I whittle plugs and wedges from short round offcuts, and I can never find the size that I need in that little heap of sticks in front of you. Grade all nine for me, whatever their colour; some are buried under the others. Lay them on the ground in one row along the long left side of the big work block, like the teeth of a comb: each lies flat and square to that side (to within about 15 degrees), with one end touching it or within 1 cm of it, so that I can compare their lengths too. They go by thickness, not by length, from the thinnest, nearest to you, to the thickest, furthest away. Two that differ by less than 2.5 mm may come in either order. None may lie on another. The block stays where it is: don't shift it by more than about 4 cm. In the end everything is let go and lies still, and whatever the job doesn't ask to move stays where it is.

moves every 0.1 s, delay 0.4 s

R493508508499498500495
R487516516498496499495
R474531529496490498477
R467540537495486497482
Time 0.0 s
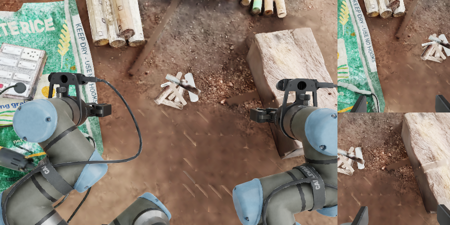C569 R564697325501588547600501498088 L437700332506589546600497494087

R461548544494481496464
R461549545493478495478
R460549545491475494477
R459549545491474494492
R459547546491474494500
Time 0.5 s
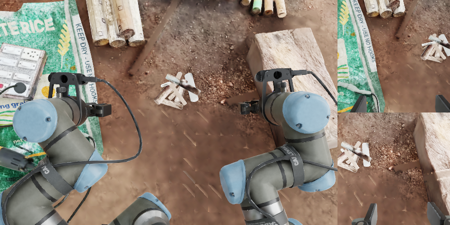C569 R554708336497590542599498511066 L437700332506589546600497494087

R460548546491473494500
R460548546490473494500
R460549545490473494500
R461551544491475495500
R463554542492476495500
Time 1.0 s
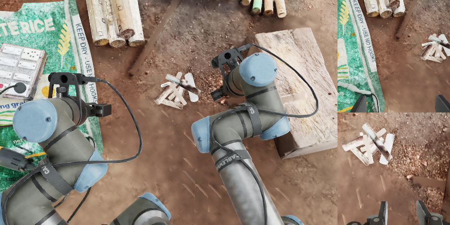C569 R536731357492596527587494549041 L437700332506589546600497494087

R467557538493479496500
R470558534493481496500
R480551523495487497500
R488542513497491498500
R496523505499496499500
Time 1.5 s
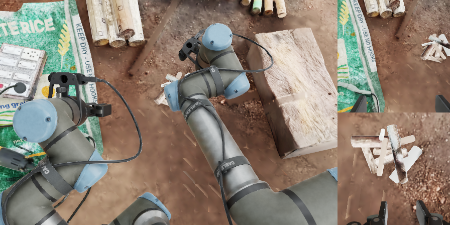C569 R519755377493599509559497581041 L437700332506589546600497494087

R498510501
hold
hold
hold
hold
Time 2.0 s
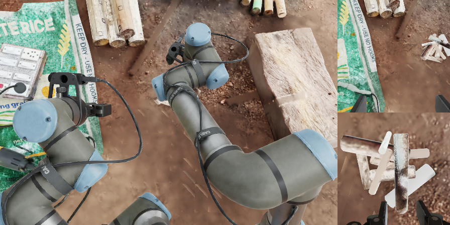C569 R512773386495600502545500589041 L437700332506589546600497494087

R499517503
R498535506501500501500
R498545506
R498541503
R499531501
R500524500
R500514500
R500510499
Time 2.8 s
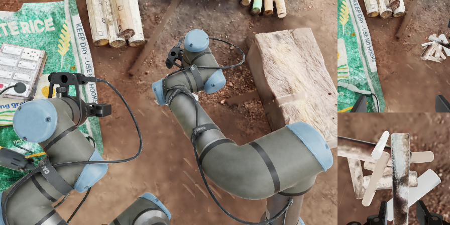C569 R511784387495600503544500590041 L437700332506589546600497494087

R500505499500500500460
R500503499500500500460
R500501499500500500460
R500501499500500500474
R500501499500500500474
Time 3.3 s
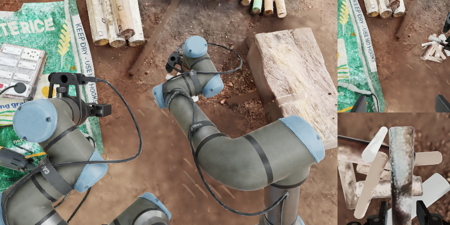C569 R511792388495600503544500590041 L437700332506589546600497494087

R500501500500500500474
hold
R500487500
R500473500
R519460496500495499490
R538458492500489497490
R564473486499479494490
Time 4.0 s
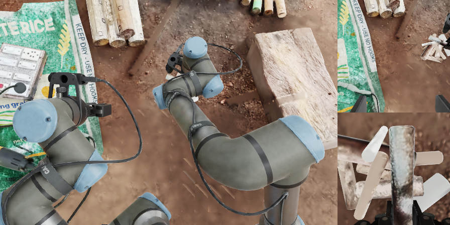C569 R511792388495600503544500590026 L437700332506589546600497494087

R574490483499472491490
R581505482498467489490
R579508483499466489490
R576514485499472491490
R574518485500478493490
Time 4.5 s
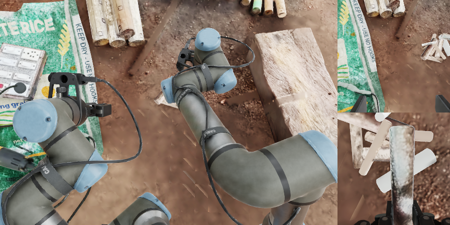C569 R526779384500600501528499596026 L437700332506589546600497494087

R560525490500489497490
R548529494500495499490
R529532499
R519531500
R511524502
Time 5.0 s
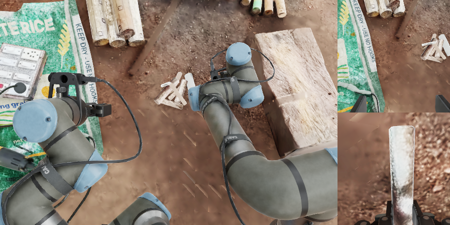C569 R561785376513599503483500599026 L437700332506589546600497494087

R510519502
R507512501
R506509500
R504504500
R503502500
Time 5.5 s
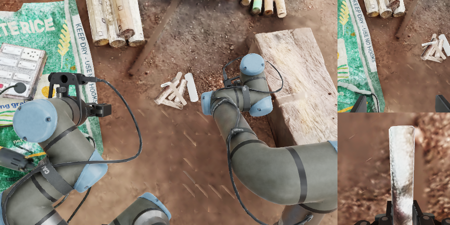C569 R572798375513599503481500598026 L437700332506589546600497494087

hold
hold
hold
hold
hold
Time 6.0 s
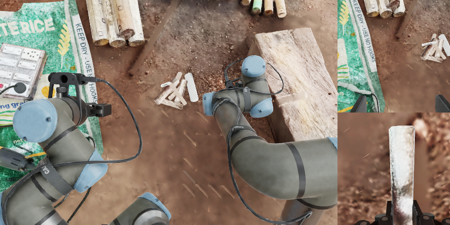C569 R574801375514599503481500598026 L437700332506589546600497494087

R500499500500500500514
R500499500500500500510
R496486500500500500510
R491473499500500500505
R473458502499497500500
R458454504498494500500
R441462510492481502500
R435473513488470504500
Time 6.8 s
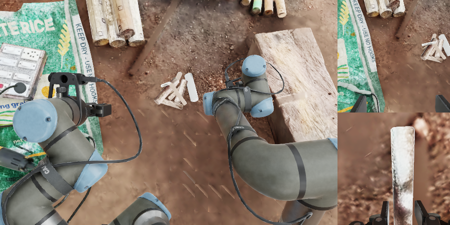C569 R574798375514599502481500598036 L437700332506589546600497494087

R436485515484462504494
R442490513484461504494
R448494513484461504492
R450495512484461504500
R452496511484462504500
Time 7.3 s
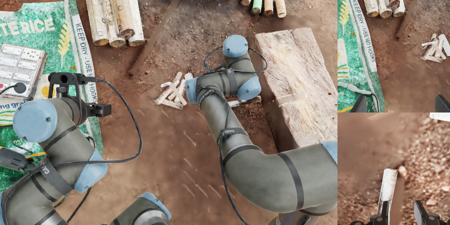C569 R552782379511599495455510589036 L437700332506589546600497494087

R453496511484461504500
R454496511484461504500
R454496511484461504500
R454496511483461503500
R453496512483461504500
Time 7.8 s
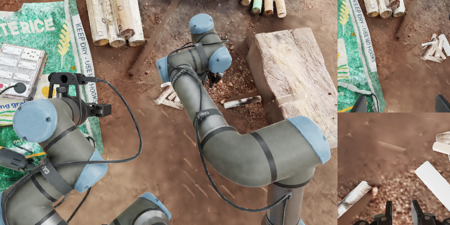C569 R529779385514596477412523541028 L437700332506589546600497494087

R451496512484461504500
R449496513484462504500
R444495514484462503500
R440495516484463503500
R447496513488471503500
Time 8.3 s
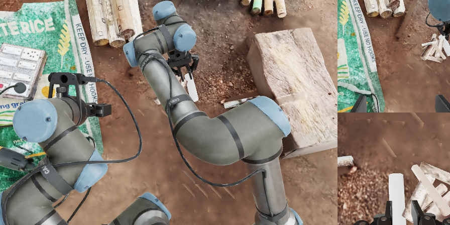C569 R507777391527590465405519475028 L437700332506589546600497494087

R457498511491479502500
R477499505496490501500
R489500502498496500500
hold
hold
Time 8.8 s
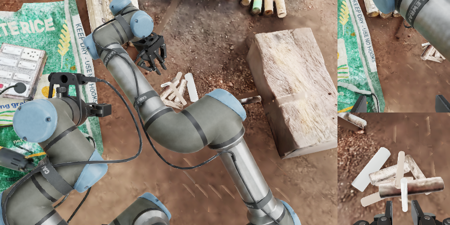C569 R483774398542583464432502427028 L437700332506589546600497494087

hold
hold
R505511494
R511521490
R514525488501499501500
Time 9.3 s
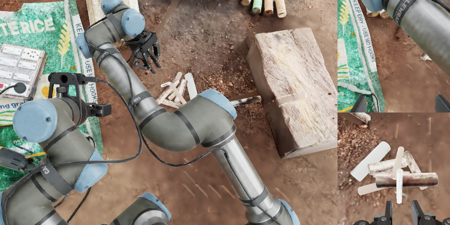C569 R479774399544582464437500423028 L437700332506589546600497494087

R514520490
R512517492
R511515493
R509514495
R509512495
R508510496
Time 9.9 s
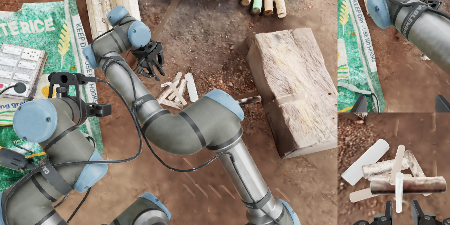C569 R483784394544583465437500422028 L437700332506589546600497494087

R507509496
R505506498
R504504499
R503500500500500500472
R502499500500500500472
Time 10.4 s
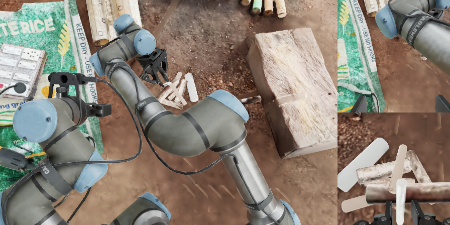C569 R487790392544583465437500422028 L437700332506589546600497494087

R501498500500500500473
R500497501500500500488
R500498501500500500489
R500497501500500500489
R500500501500500500489
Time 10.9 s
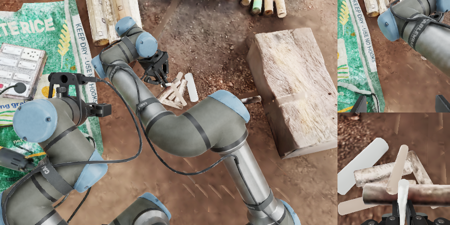C569 R488792391544583465437500422012 L437700332506589546600497494087

hold
R500486500
R500472500
R504449497504506499490
R508436494508512499490
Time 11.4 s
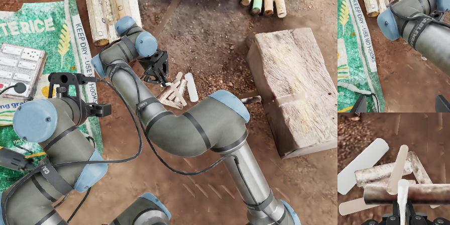C569 R488791391544583465437500422011 L437700332506589546600497494087

R529448476514523497490
R547469461518529496490
R557490453521535495490
R554496457523536495490
R551503459523537495490
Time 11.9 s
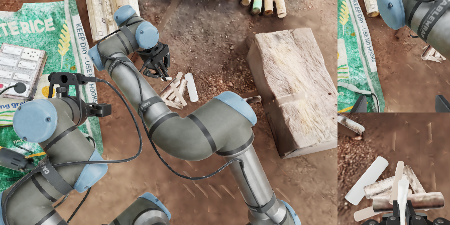C569 R490774389542584466430506429011 L437700332506589546600497494087

R549504461523536495490
R546505463522536495490
R546505464522536495490
R546504463522537495490
R546504463522537495490
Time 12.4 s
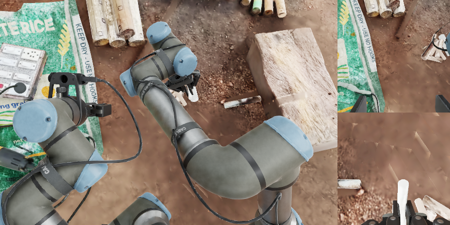C569 R514770369532591475406528482011 L437700332506589546600497494087

R547504463522537495490
R548505463522536495490
R551505460523536494490
R552506458523536494490
R557507455522535495490
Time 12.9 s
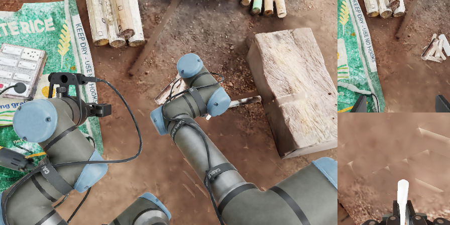C569 R535773351530595490418531547011 L437700332506589546600497494087

R560509453520534496490
R561516454515526497490
R559521457511518497490
R546531471505508499490
R535537483502503499490
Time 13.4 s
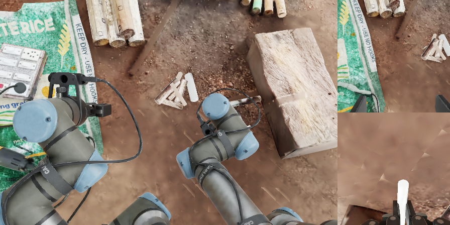C569 R559776332537593505461511592011 L437700332506589546600497494087

R520538495
R515533498
R509524501
R508519500
R505512501
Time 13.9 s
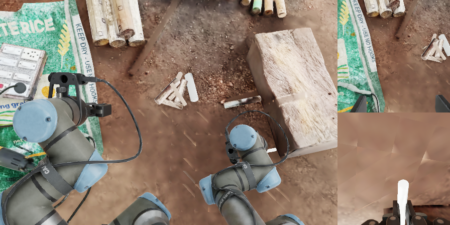C569 R581789317542591508482500598011 L437700332506589546600497494087

R505509500
R503504500
R502502499
hold
hold
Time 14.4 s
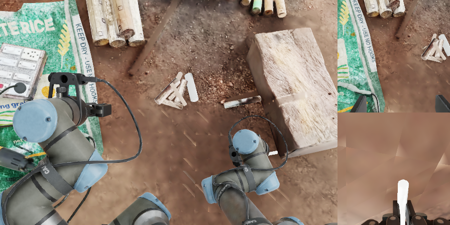C569 R585798318542591508481500598011 L437700332506589546600497494087

R501500500500500500514
R501499500500500500512
R493488499500500500512
R485478497
R468464504501501501500
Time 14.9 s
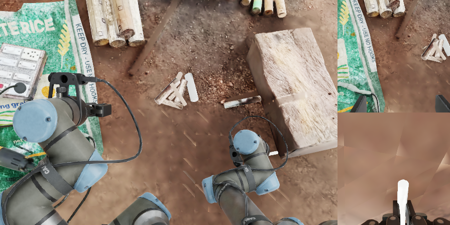C569 R585799318542591508481500598011 L437700332506589546600497494087

R457459509501503502500
R444462525503510507500
R440472535505516510500
R438483546506522514508
R439487547506525516508
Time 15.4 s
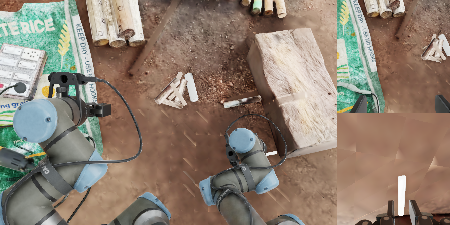C569 R579790318542591507482500598023 L437700332506589546600497494087

R440490549506528518509
R441490550507530519500
R441490551508530519500
R441490551508531519500
R441490551507530519500
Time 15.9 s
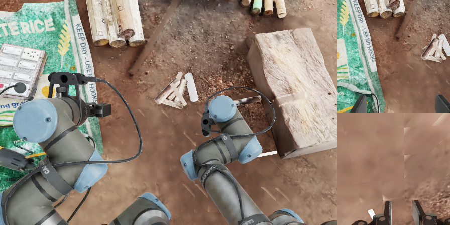C569 R551780335525597505513492599031 L437700332506589546600497494087

R441490551507529518500
R442490550506525516500
R443491548505522514500
R454493539503515510500
R464494530503510507500
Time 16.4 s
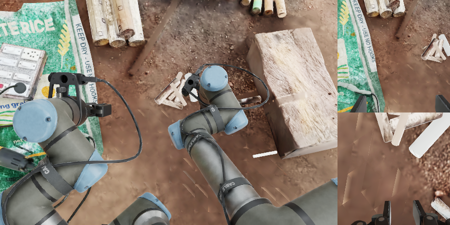C569 R524775359499599511561492579032 L437700332506589546600497494087

R481497515501504503500
R491498506
hold
hold
hold
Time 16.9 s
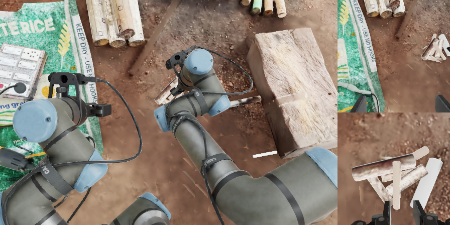C569 R504772377486597520581500559032 L437700332506589546600497494087

R496518505
R493536508
R492547510
R493543508
R495533506
R496524504
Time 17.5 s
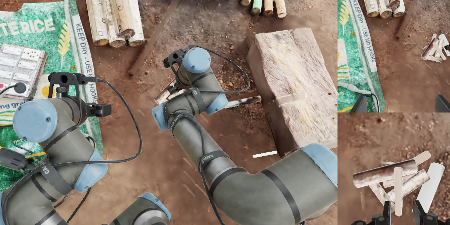C569 R502775379485597520581500559032 L437700332506589546600497494087

R498514502
R498510501
R499505500500500500468
R500502499500500500468
R500500499500500500468
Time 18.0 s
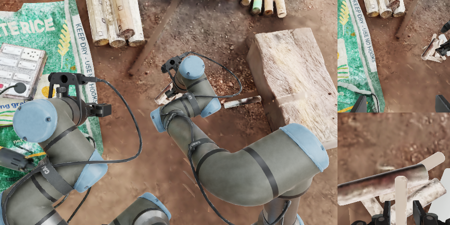C569 R499791383485597520581500559032 L437700332506589546600497494087

R500500499500500500483
R500500500500500500485
R500500500500500500485
R500485500500500500485
R500471500
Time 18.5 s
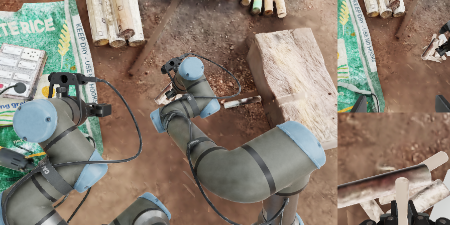C569 R499792383485597520581500559015 L437700332506589546600497494087

R516458488500495498490
R533458475499490496490
R555472459498480493490
R562488454497474491490
R568502450496467489490
R567505450495465488490
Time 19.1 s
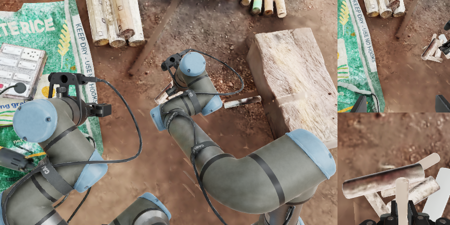C569 R502782380486597519579499562015 L437700332506589546600497494087

R567507450495463487490
R567507450495462487490
R567507450495464487490
R567508450495466488490
R566511453497473490490
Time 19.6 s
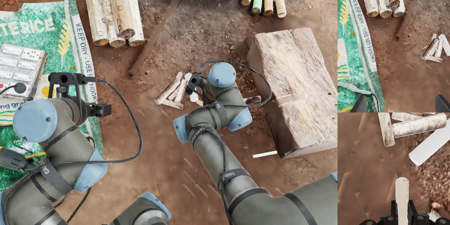C569 R531778358495600508542494591015 L437700332506589546600497494087

R566514455497477492490
R556522465499488496490
R547528474499495499490
R530532489
R520532497
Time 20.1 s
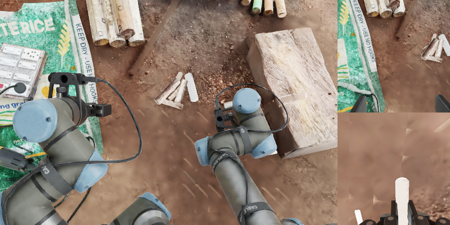C569 R561783335511599503489498599015 L437700332506589546600497494087

R510526502
R509521501
R506513500
R506510500
R503505500
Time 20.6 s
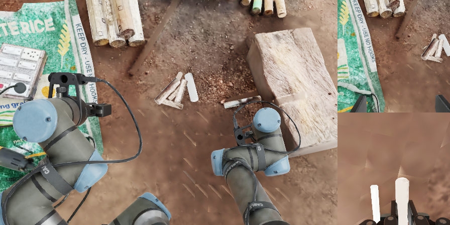C569 R578795327513599503481500598015 L437700332506589546600497494087

R502502500
hold
hold
R500500500500500500514
R500499500500500500512
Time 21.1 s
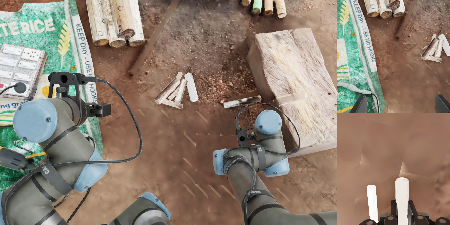C569 R580800328513599503481500598015 L437700332506589546600497494087

R496486499500500500512
R491473498500500500505
R473459507501499500500
R459454514500498500500
R442462528500494500510
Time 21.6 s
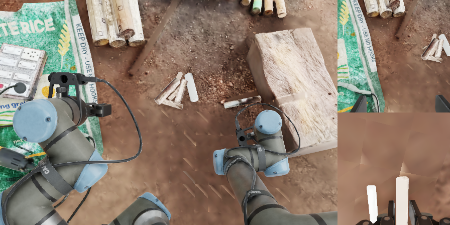C569 R580800327513599502481500598025 L437700332506589546600497494087

R436474536500490500510
R431488543500486500518
R432491543500484501508
R432494544499482501509
R432494544499482501500
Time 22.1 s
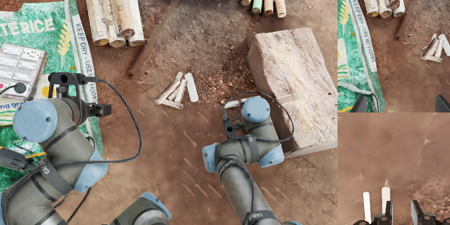C569 R564783334513599503477500597032 L437700332506589546600497494087

R432495544499481500500
R432495544500481500500
R431495544500481501500
R432495544499483501500
R433496543499485501500
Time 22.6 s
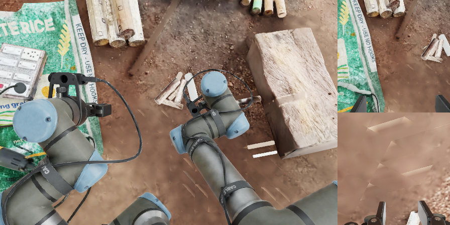C569 R533779354511599506452500588046 L437700332506589546600497494087

R434496542499486500500
R446497534500490500500
R458497526500493500500
R479499513
R490500505
